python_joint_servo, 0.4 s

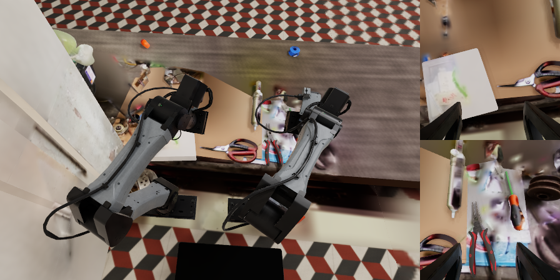R joints -32 62 56 -52 -19 -23, 257 -259 185, 59 0 -81, -6 -100 -5, 56. L joints -27 56 62 -65 -10 -15, 222 81 216, 53 -7 -84, -16 -99 -1, 62. Camera -187 8 839, 48 2 -88, 6 -100 1
right.servo_j([-0.567, 1.085, 0.970, -0.899, -0.327, -0.393])
right.gripper.move(0.056)
left.servo_j([-0.469, 0.979, 1.078, -1.129, -0.178, -0.260])
left.gripper.move(0.062)

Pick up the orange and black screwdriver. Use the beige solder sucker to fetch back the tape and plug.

right.servo_j([-0.790, 1.101, 0.596, -0.291, -0.655, -0.543])
right.gripper.move(0.055)
left.servo_j([-0.788, 1.240, 0.877, -0.515, -0.504, -0.545])
left.gripper.move(0.061)
